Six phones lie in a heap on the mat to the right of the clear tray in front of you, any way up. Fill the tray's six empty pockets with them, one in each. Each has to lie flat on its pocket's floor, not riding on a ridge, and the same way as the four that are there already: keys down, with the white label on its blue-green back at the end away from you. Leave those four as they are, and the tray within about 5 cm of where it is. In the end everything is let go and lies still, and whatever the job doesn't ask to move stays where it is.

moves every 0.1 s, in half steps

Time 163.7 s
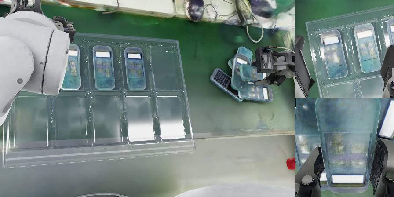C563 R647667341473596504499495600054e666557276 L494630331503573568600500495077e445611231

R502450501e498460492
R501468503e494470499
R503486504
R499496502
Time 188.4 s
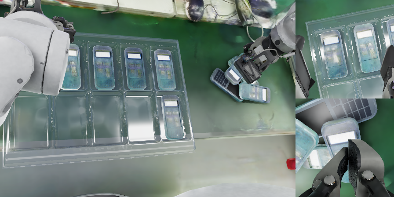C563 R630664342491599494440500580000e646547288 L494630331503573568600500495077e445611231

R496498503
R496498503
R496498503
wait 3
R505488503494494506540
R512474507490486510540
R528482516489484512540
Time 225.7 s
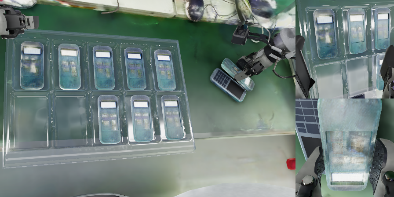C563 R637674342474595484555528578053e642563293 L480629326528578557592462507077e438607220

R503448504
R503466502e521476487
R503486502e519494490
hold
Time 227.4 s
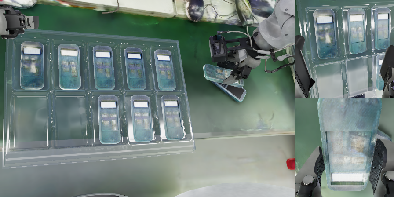C563 R613664332487597481501520598053e642549290 L480629326528578557592462507077e438607220

R426492477504468500490
R427494475504468500490
R426494472504468500490
R426494472504470500490
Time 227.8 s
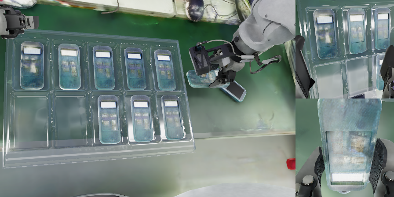C563 R600663328491598481480517597053e637546292 L480629326528578557592462507077e438607220

R426494472504470500490
R426496472503470499490
R426498472502470501490e444486510
R426500472504470500490e441486508
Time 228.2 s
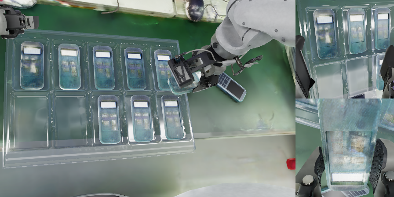C563 R585663322494598482461514591053e629545293 L480629326528578557592462507077e438607220

R455500482503480499490
R453498481503480499490
R442500477503476499490
R428502469502472501490
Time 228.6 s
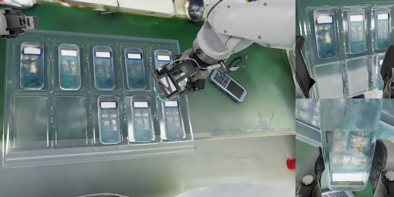C563 R575663319497599484448512584053e621543294 L480629326528578557592462507077e438607220

R430504470501470503490
R428504469501470503490e442498502
R433502472501474503490e438496500
R437504474502474501490
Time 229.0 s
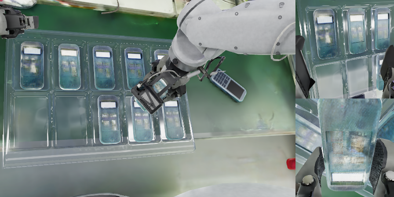C563 R562663313498599484432510573053e611544295 L480629326528578557592462507077e438607220

R435504477503472502490
R428506469500470504490
R429506467500470504490
R428506469501470503490e432504490
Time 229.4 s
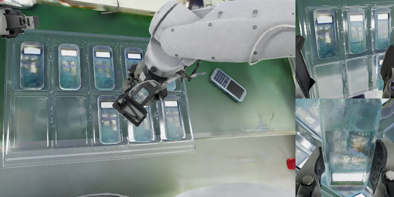C563 R548664308498599485419507558053e602546295 L480629326528578557592462507077e438607220

R426508468501468503490e428504485
R433510472503466502490
R433510472503466504490
R429510467501466503490
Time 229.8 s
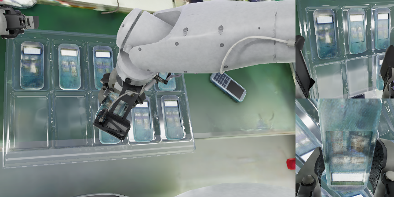C563 R535665303499599487408504538053e591549293 L480629326528578557592462507077e438607220

R429512467501464503490
R429514467500462504490
R432516466500462504490e442522477
R439516470502460505490e443520475
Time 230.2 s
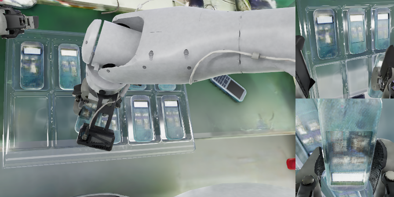C563 R521668298499599488401501512053e581554290 L480629326528578557592462507077e438607220

R447518477504458505490
R458524481503462504490
R466528483501466503490
R484536488502480501490
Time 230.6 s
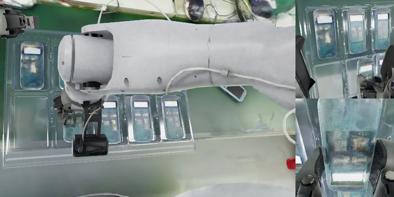C563 R513672295499599489401497487053e574559286 L480629326528578557592462507077e438607220

R494540494501494498490
R502536497e503540506
R499526497e509534508
R498512495499502502514
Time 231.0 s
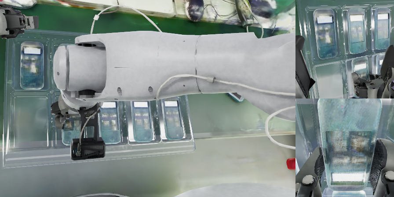C563 R513678294500599490401498485053e573565286 L480629326528578557592462507077e438607220

R501504498499502502508
R501500498498500499506
hold
hold
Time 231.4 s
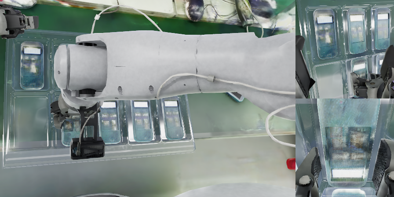C563 R513678294499599489401498485060e574565286 L480629326528578557592462507077e438607220

hold
R501486498
R501472498
R497456501
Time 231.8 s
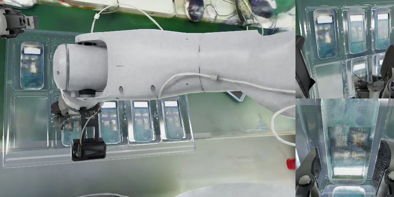C563 R513675293500599489401499485060e574563286 L480629326528578557592462507077e438607220

R500448504
R499464506
R497484505
hold
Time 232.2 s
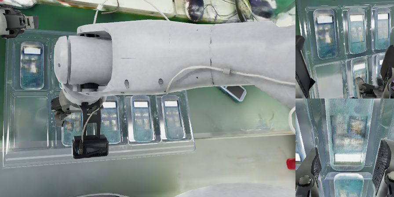C563 R513670294500599489401499485060e576558287 L480629326528578557592462507077e438607220

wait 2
R517488507496516503500
R536478513494530503500
R558476523492536502506
R564476525492536502506
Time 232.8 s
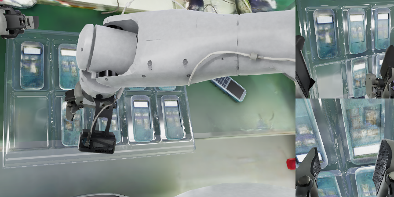C563 R521667296496599485400497505063e584555291 L480629326528578557592462507077e438607220

R568480527492534502508e557458516
R568482527494530503505e551454508
R574488532497526501505
R575490531496526500500
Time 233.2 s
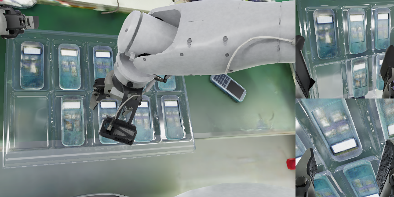C563 R534664300491598482403496525070e595548294 L480629326528578557592462507077e438607220

R574490528496526500500
R571490529495526502500e542464498
R569492528495524502500e538464494
R575492531498522499500
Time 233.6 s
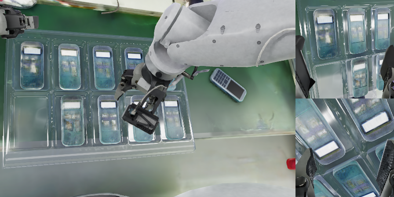C563 R547662305487597480409497541071e605543294 L480629326528578557592462507077e438607220

R572494527497524501500
R572494527495524502500
R572496527495522502500
R572496527495522502500e542484494
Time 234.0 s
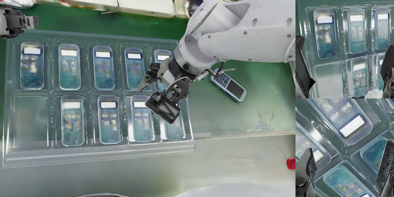C563 R561661310483596478416498554071e616541294 L480629326528578557592462507077e438607220

R570496526496522503500e539484492
R572496527497522501500
R571498524496522503500
R570498526498522503500
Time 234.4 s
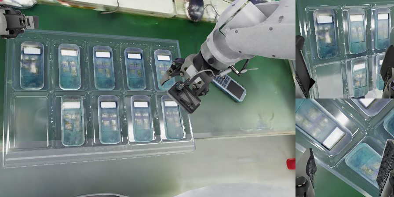C563 R574661314479595479425498566071e624539292 L480629326528578557592462507077e438607220

R572500527498522503500
R570500526497524505500
R572500527497524505500
R572500527500522504500
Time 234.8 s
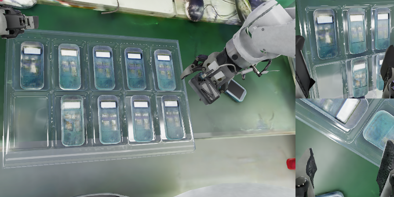C563 R588661319473594480436498577071e634539290 L480629326528578557592462507077e438607220

R572502527500524504500e540500486
R570502526499524506500e537504487
R572504527498524503500
R572504527498524503500
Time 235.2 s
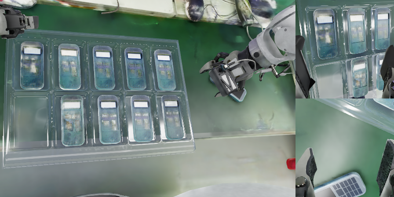C563 R601661324467593484449497586071e642541288 L480629326528578557592462507077e438607220

R572506527497526505500
R573508525497526505500
R572512522497528505500
R569512520497530505500
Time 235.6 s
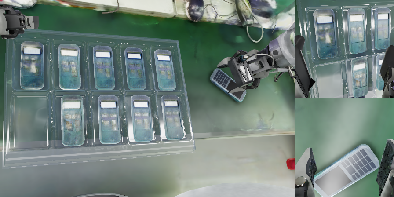C563 R614662329460591489465496594071e649544285 L480629326527578557592462507077e438607220

R546508512498520503500
R540510511498518503500
R537510512497518505500
R542512510496520503500e507512499
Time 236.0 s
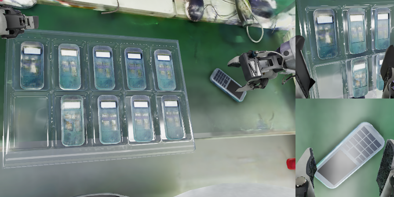C563 R622664332456590493478497598071e653547284 L480629326527578557592462507077e438607220

R531510506496516503500e502506501
R525510505499512502500
R519510506499512502500
R519510504499512502500
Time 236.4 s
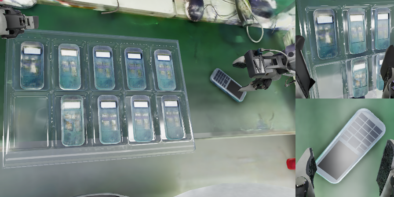C563 R626665333454589496487498599071e654548284 L480629326527578557592462507077e438607220

R517510503499510502500
R515508502499510502500
R517508503499510502500
R517508503497510501500e495504504
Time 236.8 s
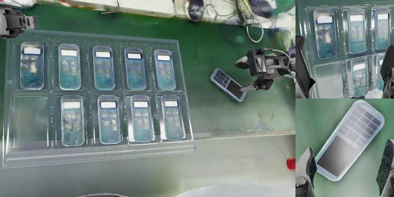C563 R629666334453588499494498600071e655549283 L480629326527578557592462507077e438607220

R513508501497508501500e493502505
R507506499
hold
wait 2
R506506497499514490500
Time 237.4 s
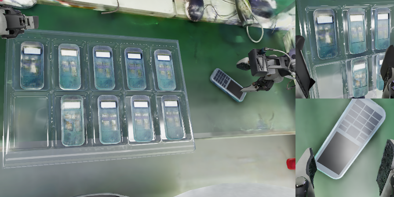C563 R630667334454589500499499600071e654549284 L480629326527578557592462507077e438607220

R511512492496528482500
R510510487495530481500
R509508489495530481500
R509508489493532480500
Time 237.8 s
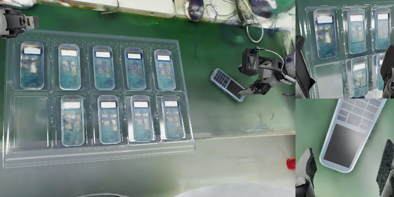C563 R633670332467594506522501598071e653545283 L480629326527578557592462507077e438607220

R510508487493532480500
R509510489493530480500
R509512489493530480500
R507516492496530479500
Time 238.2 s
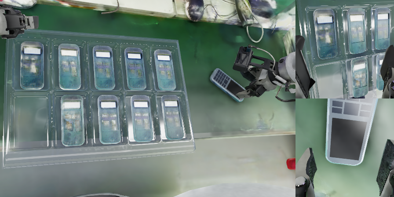C563 R636672331483598508545501589071e649542285 L480629326527578557592462507077e438607220

R507518492494530478500
R500528491495516488500
R493536496
R497532496
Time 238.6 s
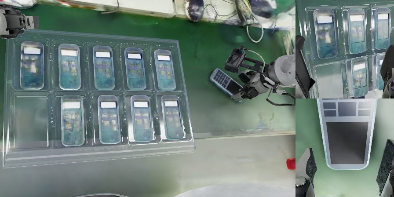C563 R637678329491599507554499584071e645544287 L480629326527578557592462507077e438607220

R498522499
R497510501500500500460
R497504501500500500460
R497500501500500500460
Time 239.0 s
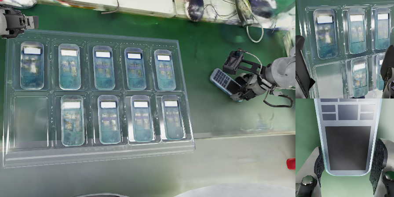C563 R637680329491599507554499584054e645546288 L480629326527578557592462507077e438607220

R499500502500500500460
R499500502500500500460
R497500501500500500460
R497486501
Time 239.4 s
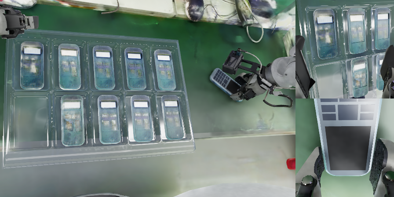C563 R636680329491599507554499584054e645545288 L480629326527578557592462507077e438607220

R497470501
R501454503
R502448501
R501466503
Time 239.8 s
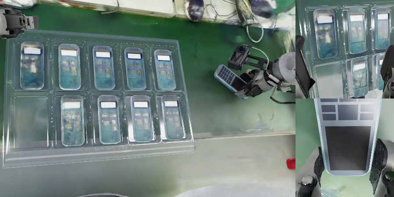C563 R636672330491599507554499584054e646540286 L480629326527578557592462507077e438607220

R501488503
hold
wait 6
R487484495497502514490 L515500494499510511500
R474470490491504527490 L529498489497522521500
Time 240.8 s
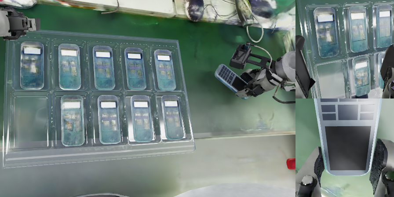C563 R634670328485599504554505584054e647539284 L482630325526580555594467503077e438606222

R465460492492508535490 L538494489496528528500
R458460490492510535490 L537492491496526528500e474448547
R451462486492508535490 L537492491496526528500e475444548
R446464486492508535490 L534494489496528528500
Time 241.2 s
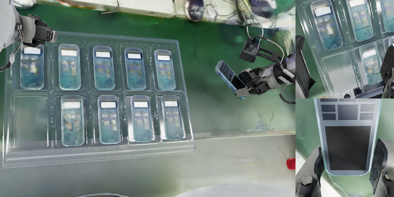C563 R625662324462592498555524580053e653539280 L489629322520586547598485486077e434598231

R440466484492508535490 L536494488496528528500
R439468482491506532490 L540492490497526526500e501464556
R437470481492506530490 L542492491499522506500e493466528
R439470482492506530490e533520482 L538492489500516488500
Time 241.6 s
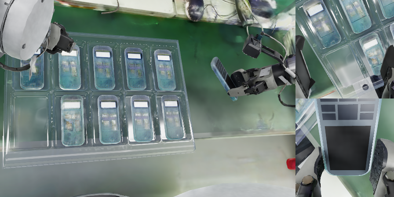C563 R613656320443582494551541576053e657540278 L497628320520589542595494469077e434593238

R437472481492506530490e536524481 L534494489500510475500
R436472480492506530490 L536496488500508468500
R436474475491506527490 L534498489499506465500e486496464
R437474478491506527490 L534498489500506463500e486496464
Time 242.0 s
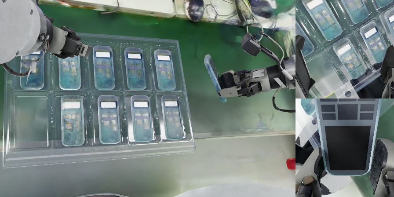C563 R600651316428569493544554571053e662544275 L506626318543581541588472463077e433595232

R438476476493504528490e525528489 L530500487499506465500
R438476476494504527490e528534486 L531500485497506464500
R436476475492506526490 L532498488497504464500
R435476477492506526490 L532500488499504465500
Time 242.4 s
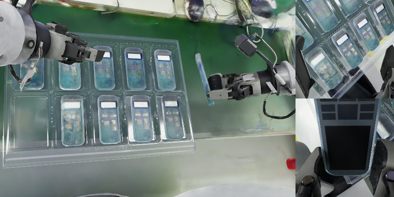C563 R588646311416554492536565567053e665549274 L513625316564567538576451458077e433597226

R438476476492504526490 L536500488499506465500
R438476476491504527490e515538494 L536498488498506462500
R438476476492504526490e516542495 L535496490498506462500
R438476476491506525490 L534498489497506464500
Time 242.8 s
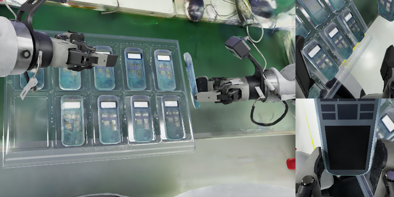C563 R575641306408538492525574563053e667556274 L521624313581548534559433455077e435603222

R438476476490506526490 L536498488500506463500
R439476475491504527490 L536498488500506463500
R438478472492504526490e500544504 L536498488497506464500
R436476471492504526490e499546506 L535498490497506464500e539546492
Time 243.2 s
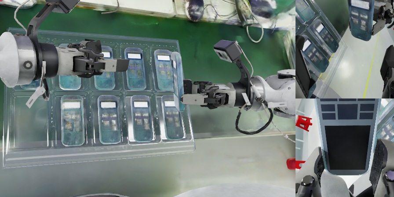C563 R563636302402520494513581558053e666562276 L529622311592525529537421452077e440609220

R463486484494502515490 L522502494498504478500e528532495
R469488485495502513490 L519500495497502480500
R463482488496504516490 L521494496499504477500
R460484482495502518490 L525498493499504477500
